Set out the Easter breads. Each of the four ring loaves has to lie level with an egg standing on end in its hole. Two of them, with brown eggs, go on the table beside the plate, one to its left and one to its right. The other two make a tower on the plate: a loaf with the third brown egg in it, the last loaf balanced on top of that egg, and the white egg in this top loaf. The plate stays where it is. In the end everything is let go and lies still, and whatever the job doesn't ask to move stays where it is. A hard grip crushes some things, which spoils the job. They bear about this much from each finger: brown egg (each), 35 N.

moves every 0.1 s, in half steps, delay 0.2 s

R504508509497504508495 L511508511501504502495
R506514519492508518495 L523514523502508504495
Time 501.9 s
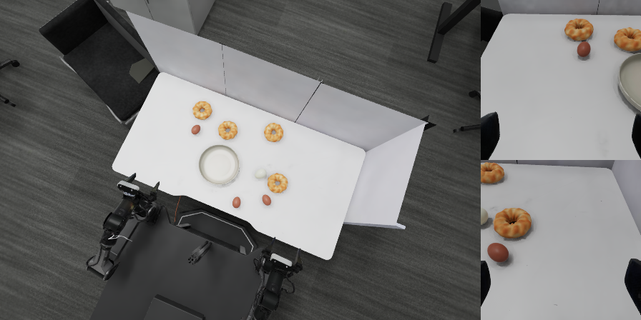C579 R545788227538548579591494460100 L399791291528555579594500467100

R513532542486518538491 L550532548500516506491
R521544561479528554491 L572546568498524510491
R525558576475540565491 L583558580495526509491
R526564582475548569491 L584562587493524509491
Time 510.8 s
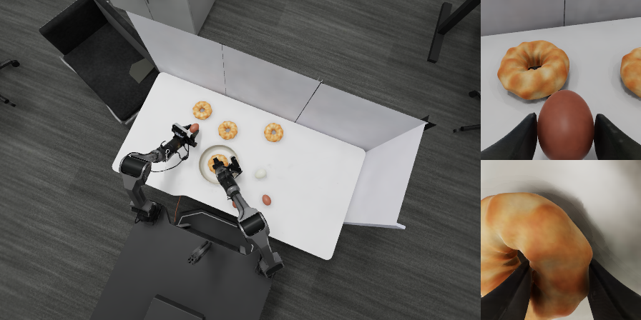C579 R471840311483594531544535418039 L440831361551550570581499442041

R504508498
R503504501
hold
hold
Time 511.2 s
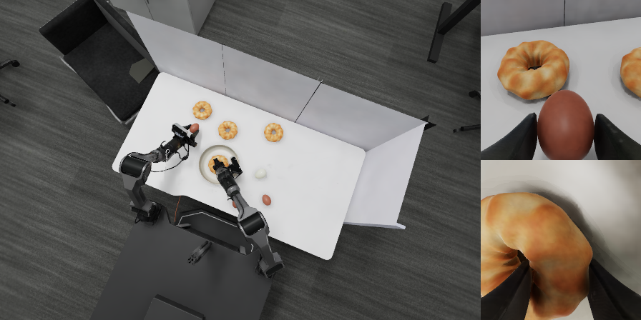C579 R472842311484594530545534418039 L440831361551550570581499442041

hold
hold
R501500497500502500514
R501500497500502500511
R501500497500502500505
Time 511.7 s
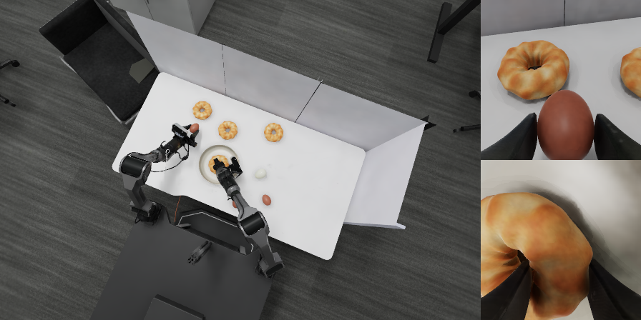C579 R472842311484594530545534418042 L440831361551550570581499442041

hold
R501494497
R501490497
R505474491
R506458489
R511434480 L504500494505504511500
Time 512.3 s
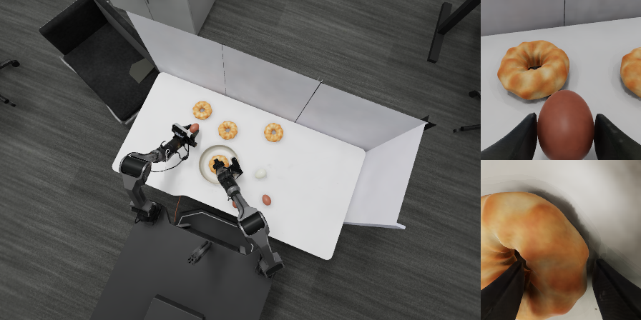C579 R472843310484594530545534418050 L440831361551550570581499442041

R515420474 L511498489507510523500
R542426480497500497518 L523496473516526548500
R566438488493500494518 L538494460521540565500
R607466501487498490509 L549492447524554579500
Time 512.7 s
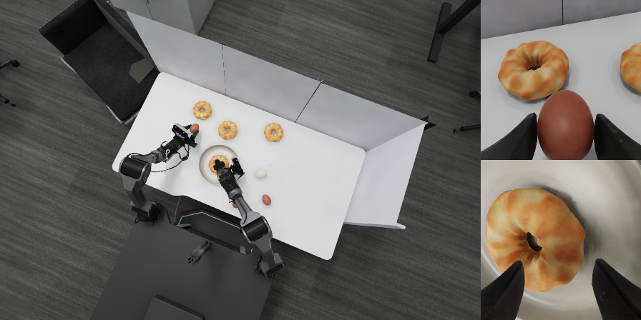C579 R474833308484594531545535418054 L440831360550552570579507439041

R636486509482498488500 L554492438525562585500
R653498508476496490500 L565490432524572583500
R656498506475494493500 L572486429522580578500
R652496500478490498500 L577484420518586570500
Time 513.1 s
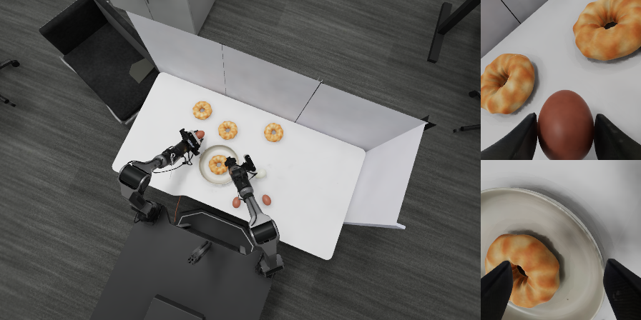C579 R492828309489596525547527416067 L448830350545564562545544422041

R646500491477488501500 L579484413517590567500
R610502484480490504500 L573486409519592566500
R578502485485492506500 L566486408519596566500
R535498490492494506500 L552486416521594567500
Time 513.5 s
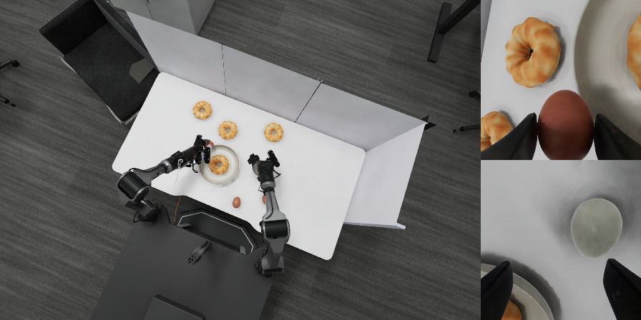C579 R519828310491599513550516415067 L460828336544577547483558420041

R507496495495496504500 L544484423523590566500
R495496498 L529484440527584571500
R494494500 L518484454533582575500
R492496501 L509490470536574576500
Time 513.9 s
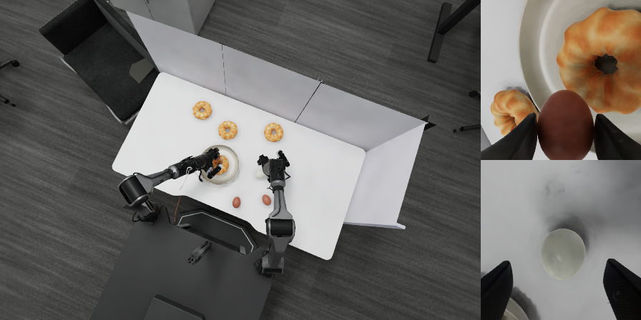C579 R527829308489599508552513416067 L468826322534587535427548451041

R492496501 L505496481538568575500
R494496500 L503510492532550560500
R496498500 L502522499526536546500
L502528504515520526500
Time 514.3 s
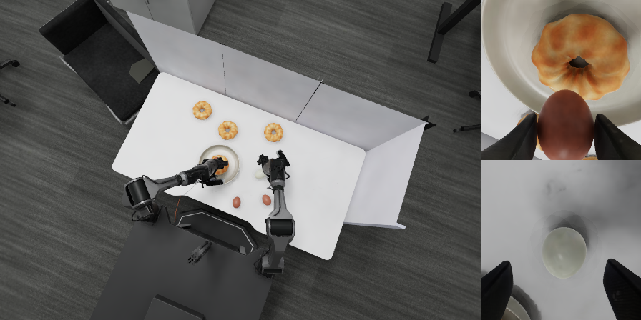C579 R527829308488599507552513416067 L470824317515589542402519495041

L502526504508510514500
L501516502503502507500
L501512497
L503510497
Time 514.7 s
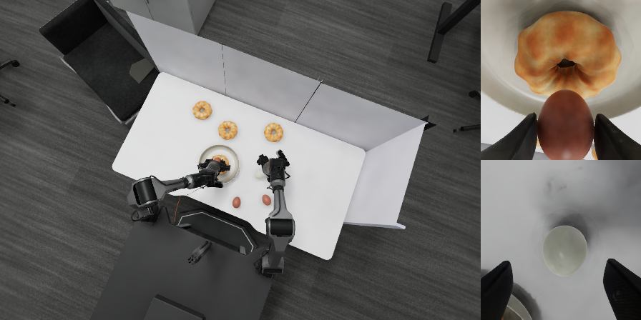C579 R526828308488599507552513416067 L470827317508587548400505507041

L503508497
L501506497
L503506497
L502504499
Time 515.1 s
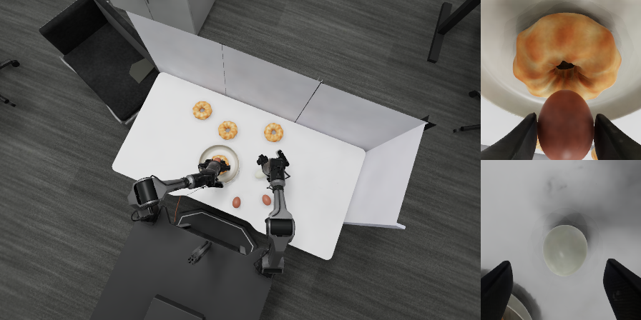C579 R526828308488599507552513416067 L470828317507587548400504507041

hold
hold
hold
hold
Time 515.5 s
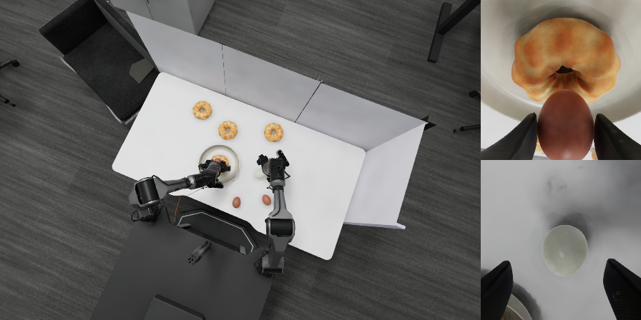C579 R526828308488599507552513416067 L470828317506587548400503508041

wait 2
L502506499
L502512499
L502522499502502499500
L504530498
L500532496
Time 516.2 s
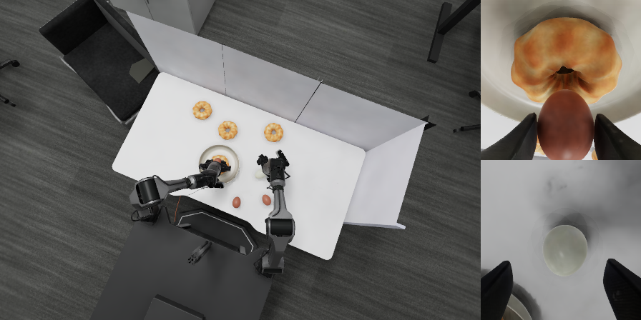C579 R526828308488599507552513416067 L470829317505587549400502507041

L499534492
L497526493
L497520493
L497514493
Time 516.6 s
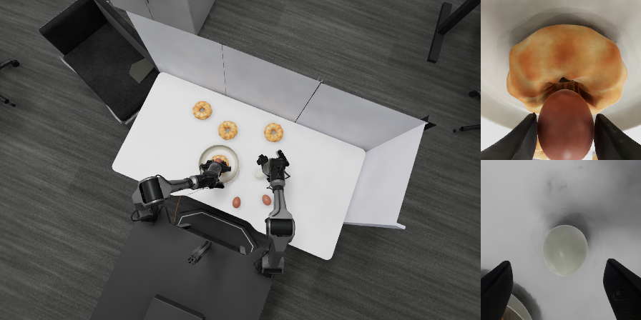C579 R526828308488599507552513416067 L470833318506586550400502508041

L497512493
L497512493
L497510493
L497510493
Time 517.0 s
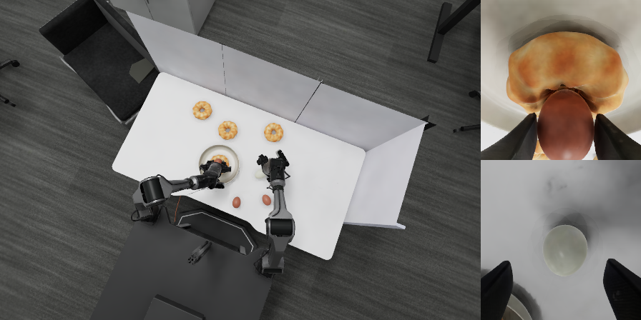C579 R526828308488599507552513416067 L470834317506586550400502508041

L496508495
L497506497
L497506497
L497504499
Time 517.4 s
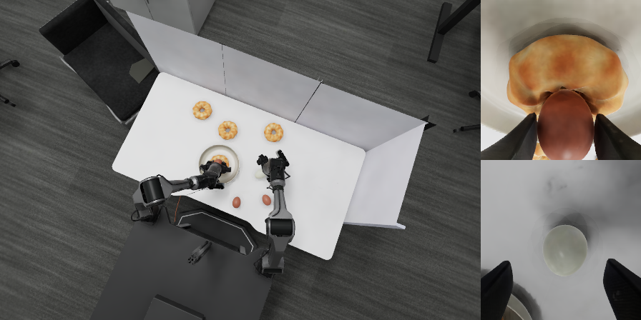C579 R526828308488599507552513416067 L470834317507586550400503509041

L497504499
L497504499
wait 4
L498498501500500500518
L500496500500500500518
L501488502500500500510
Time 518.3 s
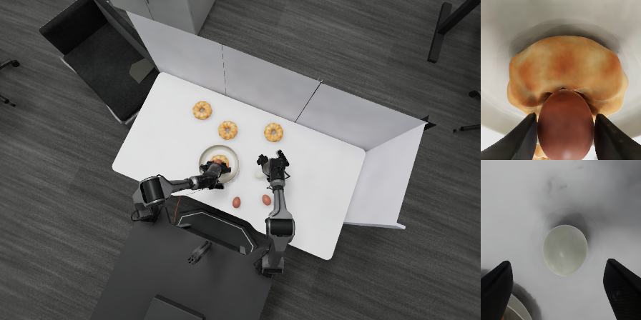C579 R526828308488599507552513416067 L470835317507587550400503509045

L506478504
L509452505
L510424509503498497500
L512394512503492492500
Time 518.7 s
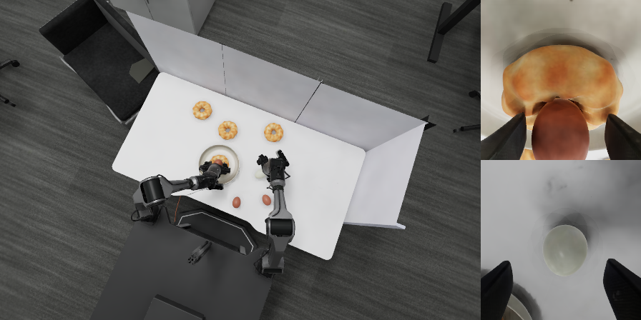C579 R526828308488599507552513416067 L469836316506587548400501509058

L509378511502488488500
L509398516496464476500
L508424520489442463500
L508452529484416450500
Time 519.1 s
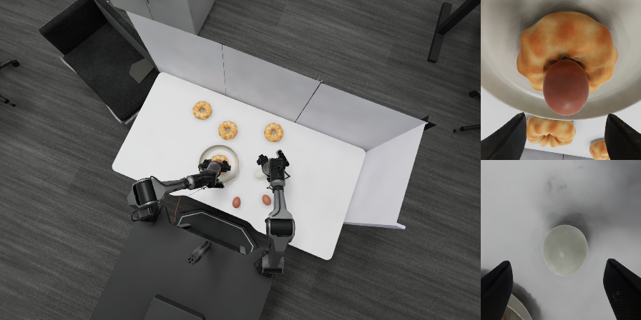C579 R526828308488599507552513416067 L470823317506587548400505504058

L508468536481402443500
L510476539478394442500
L511482541478392442500
L512488540476392443500
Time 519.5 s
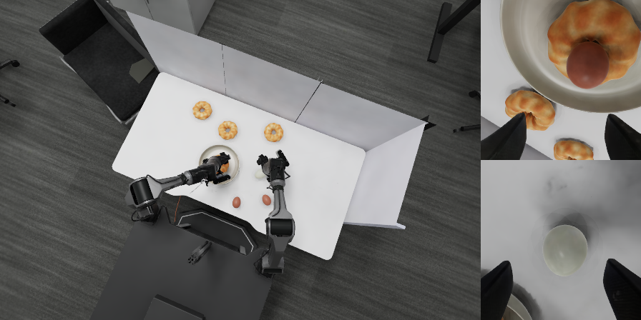C579 R526828308488599507552513416067 L471818320507590543412526460058

L513490542477390445500
L514490544477390445500
L517488545477390445500
L517490545478390446500
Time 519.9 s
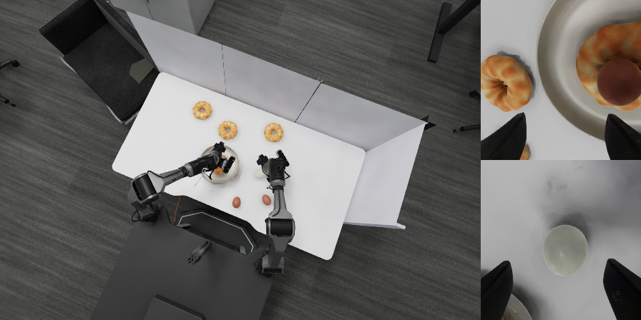C579 R526828308488599507552513416067 L471820326508593536461536415058

L518490549476390447500
L517490551477390449500
L516490554477388449500
L514490555475388450500
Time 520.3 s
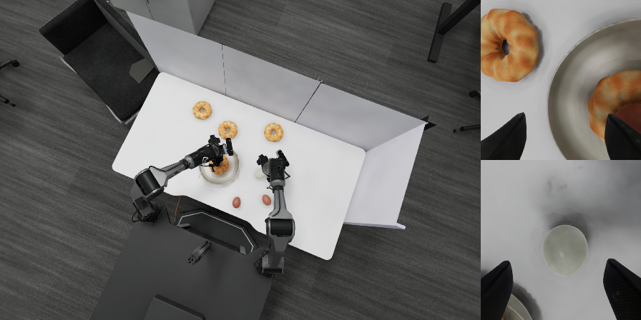C579 R526828308488599507552513416067 L472822332511595529528525407058

L513492557476388452500
L511492558474388452500
L512492560474388454500
L511494563474388454500
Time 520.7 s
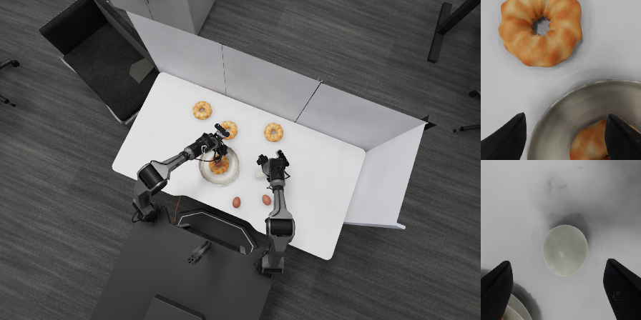C579 R526828308488599507552513416067 L472825339516596523581500442058

L509494563473388455500
L505496565473392457500
L504498566472394460500
L504494557481418469500
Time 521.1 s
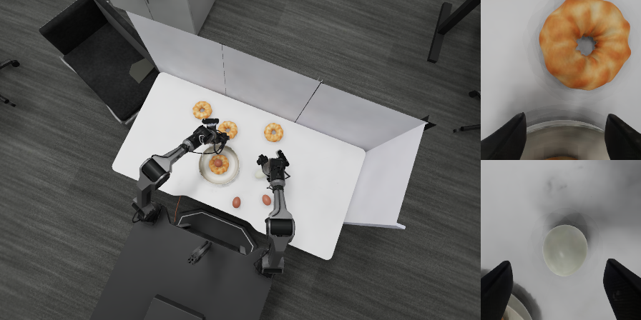C579 R526828308488599507552513416067 L471829347522596519597477504058

L506488545487440475500
L509480531498468484500
L512474523502486488500
L512472519505494491500
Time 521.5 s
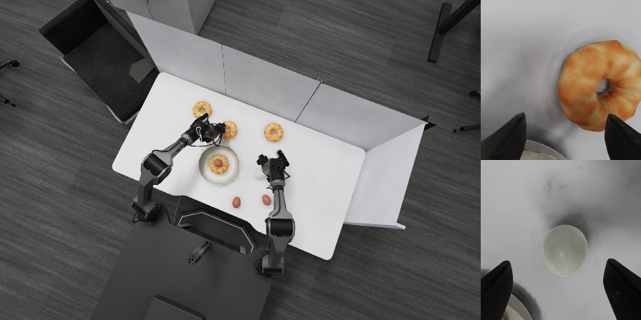C579 R526828308488599507552513416067 L470833354526595517581469550058

L511472517506498493500
L509474516507498495500
L509474516507498495500
L508478514505500496500
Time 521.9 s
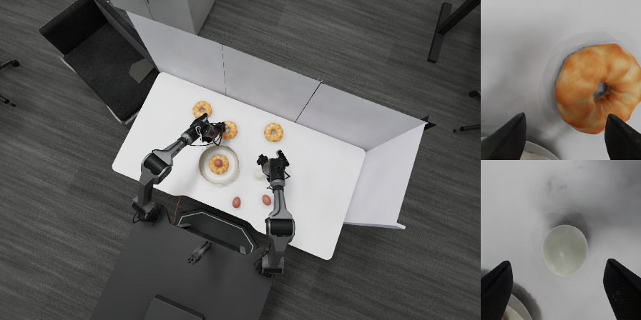C579 R526828308488599507552513416067 L470832354527595518579468553058

L504482509
L502488504
L500494500
L500496500
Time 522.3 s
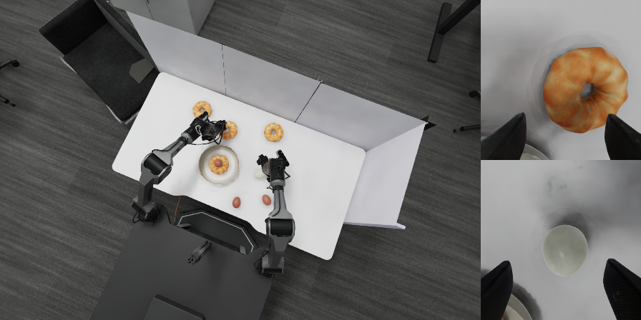C579 R526828308488599507552513416067 L471830356528594520578465553058

hold
hold
hold
hold
hold
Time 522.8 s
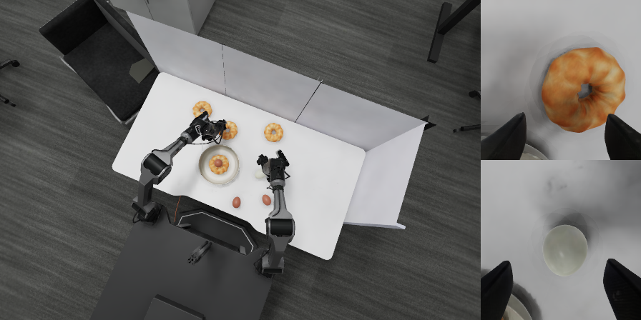C579 R526828308488599507552513416067 L472830356529594520578465552058

R497508499496502502500 L504512500
R497518497494506500500 L510524504
R492538492485508500500 L510522504
R487554490480512500500 L508520503
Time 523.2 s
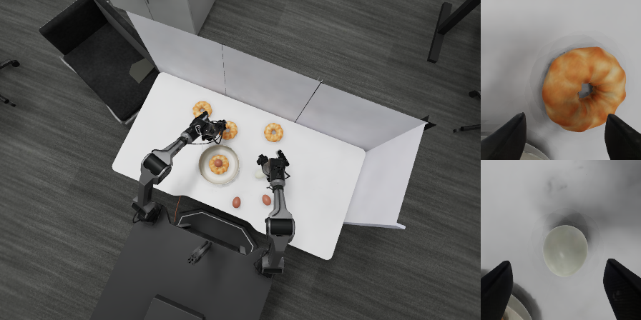C579 R526829308488599507552512416067 L472830356529594520578465552058

R490558491480510500500 L514540507
R492556492482506499500 L524560512
R495542493489502500500 L527568513
R496532495494502500500 L525562509
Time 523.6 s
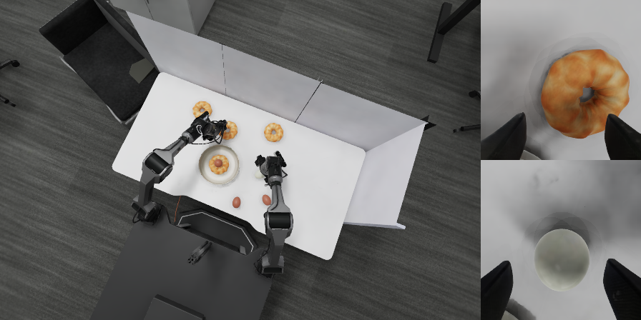C579 R524838307487599498549504413067 L472833357528594520578466553058

R497520497 L520542507
R497514499 L515528505
R500510500500502500495 L512516502
R499506498500502500495 L511512500
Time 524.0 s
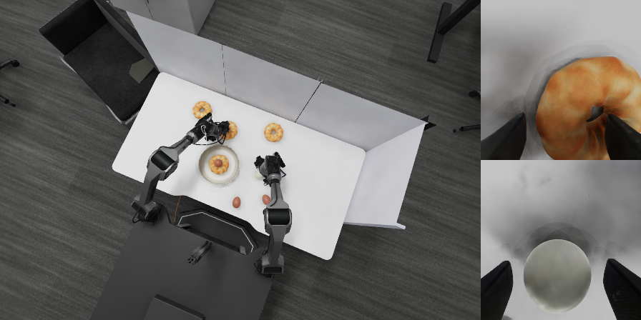C579 R524842306487599493548500413067 L474841359528594519578466553058

R499506498499502498491 L511510500504502498495
R499506498500502500491 L510512498504502498495
R501506497500502500491 L508512499502502499491
R501504497500502500491 L507514495500500500491
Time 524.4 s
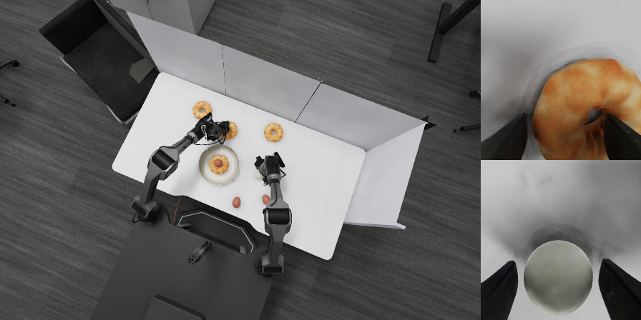C579 R523843306487599493548500413058 L475842359529594520577465553055

R501504497499502498491 L504514494498500501491
R501502497500500500491 L502510495500500500491
R501492497500500500491 L499506498500500500491
R501486497500500500495 L498504496498500501491
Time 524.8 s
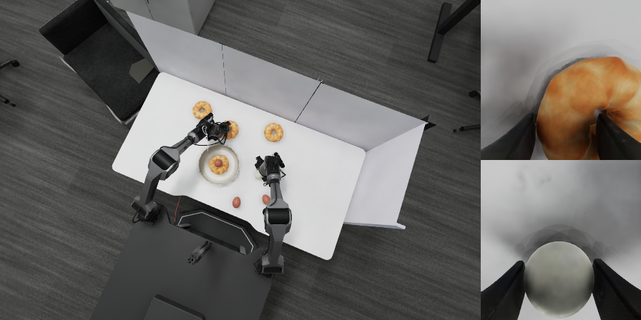C579 R523843306488599493548500412047 L476843359529593521578464552042

R504462494504500498495 L497496497498500501491
R503438492511500500495 L497488497498500501495
R503432492513500499506 L493462494498500501495
R503440492511500500500 L492438490498500501495
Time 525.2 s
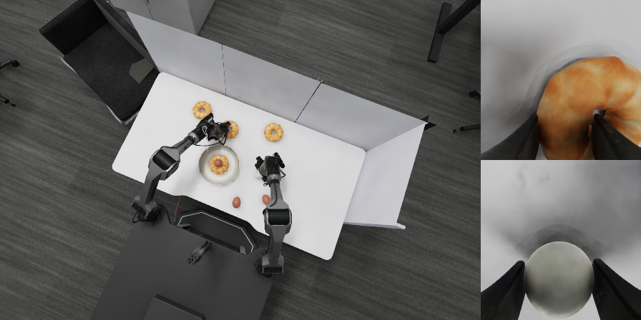C579 R523841306488599495547501412047 L476843359529593521578464552037

R502464495506500500500 L492432492500500500506
R503480497 L492436497
R501488497 L496456502
R501490497 L497470503
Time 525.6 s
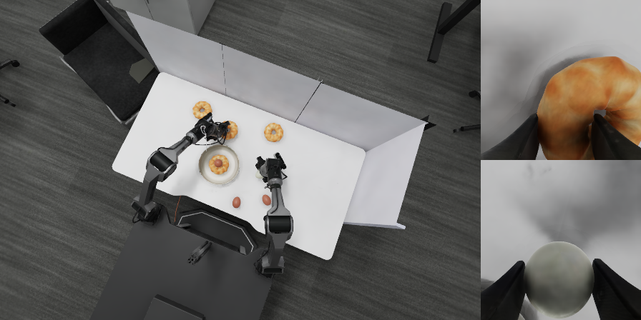C579 R523834305487599500547506412047 L475837357529594519578465552037

R502490499 L498478505
R502490499 L499480507
R502492499 L499480507
R502494499 L498480505
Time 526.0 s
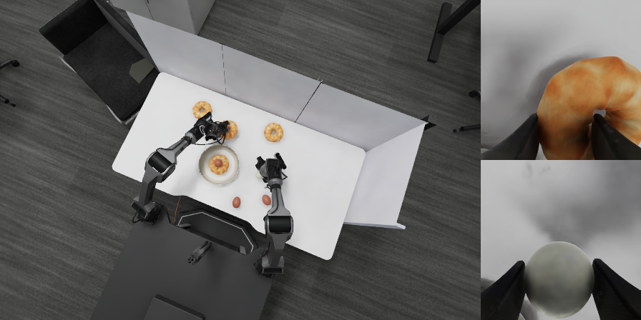C579 R523833305487599500547506412047 L475835357529594519578465552037

L500482506
L500488506
L500494504
hold
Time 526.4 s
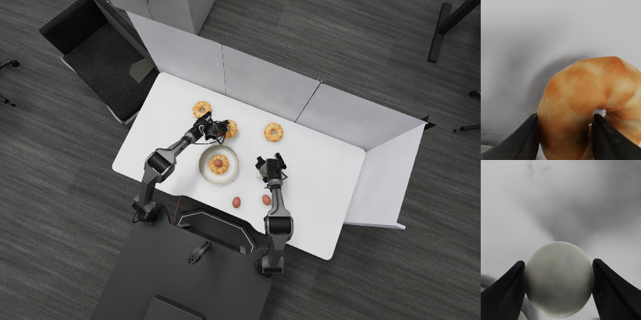C579 R523833305487599500547506412047 L475833357529594520578465552037

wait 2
L498490486
L498480468
L493462425498498501500
L491452389
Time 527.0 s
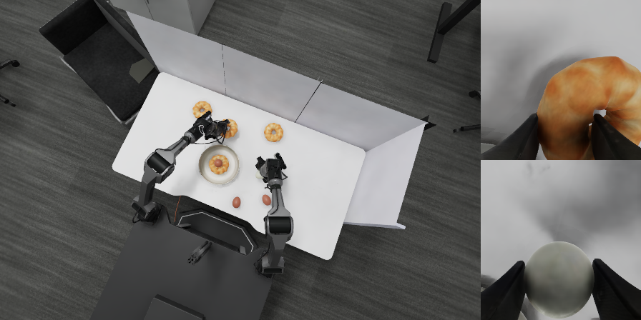C579 R523833305487599500547506412047 L475831357530593521577464552037

L484448362
L477448351500498500500
L465460352
L455472356501496497500
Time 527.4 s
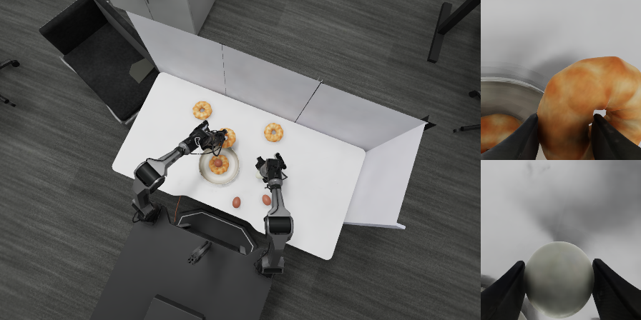C579 R523833305487599500547506412047 L473821339529594520577465553037

L457498386
L464522413
L478532453
L491534478
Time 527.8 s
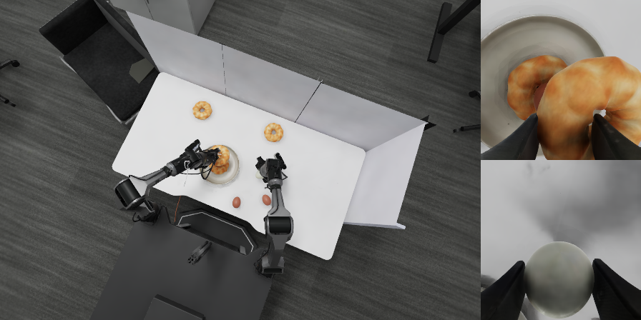C579 R523833305487599500547506412047 L465815317529593522576464554037

L499522492
L500516496
L500512496
L500512496
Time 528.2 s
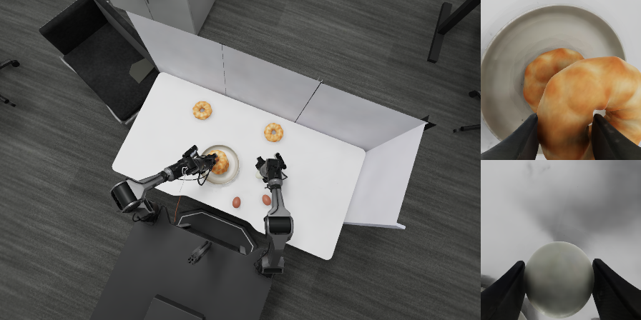C579 R523833305487599500547506412047 L463818313530593522575463554038

L500512494
L500512494
L498510496
L499508498
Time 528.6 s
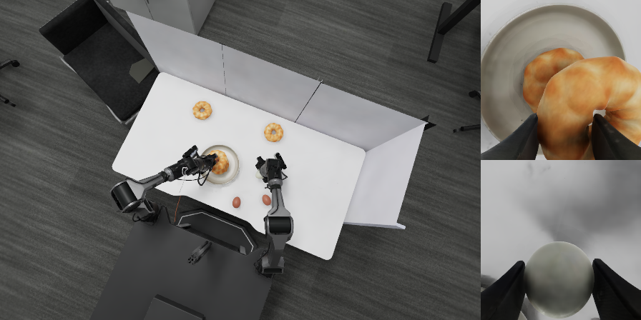C579 R523833305487599500547506412047 L463818313530593522575463554038

L499506498
L499506498
hold
hold
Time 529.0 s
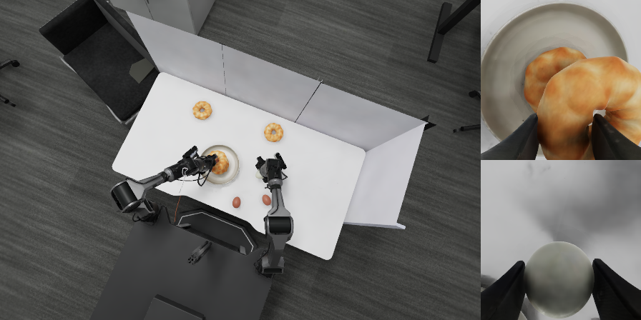C579 R524833305487599500547506412047 L463819313530593522576463554038

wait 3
L500504500
L502510499
L502518499
L502524499503500501500
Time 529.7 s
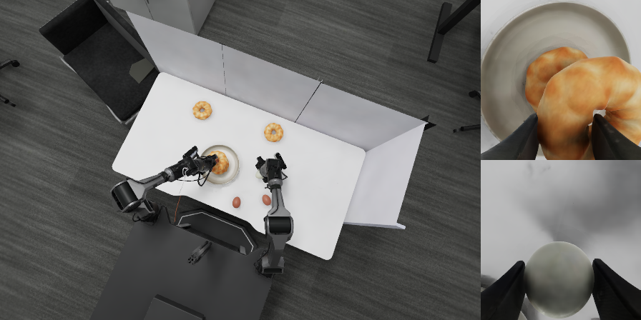C579 R524833305487599500547506412047 L463820313530593522576463554038

L503526501
L501522502
L501516502
L499510503
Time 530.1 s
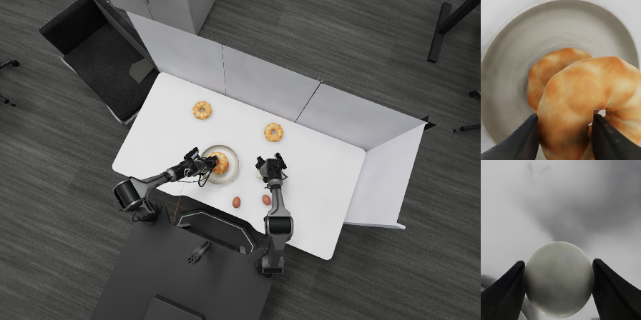C579 R524833305487599500547506412047 L464824312529593523576463553038

L499504503
hold
hold
hold
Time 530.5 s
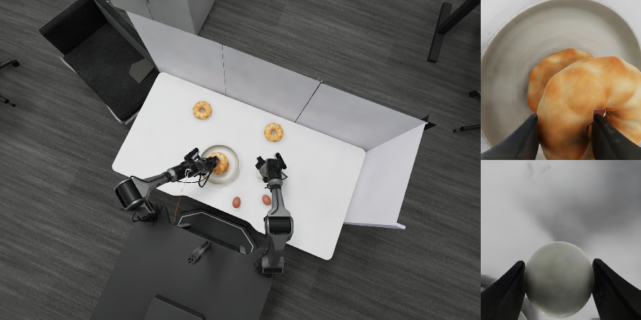C579 R524833305487599500547506412047 L464825312529593523576463553038

L498502501500498500514
L496502502500498500511
L498502501500498500505
hold
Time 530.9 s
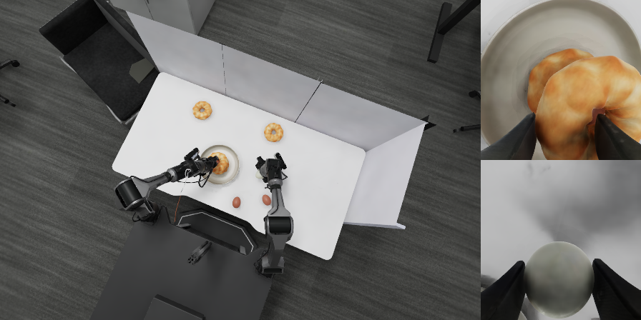C579 R524833305487599500547506412047 L464826312529593523576463553045

L497496499
L495490498
R492490506513490499500 L491472493
R484482513524482496500 L485454489
